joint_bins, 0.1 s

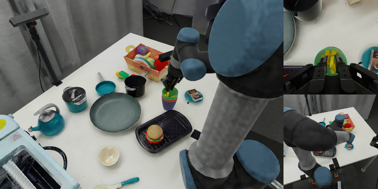R joints -232 -89 131 -139 -83 -29, 392 -238 133, 16 -2 -99, -38 -92 -4, 17. Camera 121 390 757, 40 -58 -71, -82 -57 0

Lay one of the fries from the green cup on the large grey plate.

129 131 129 124 126 139 50
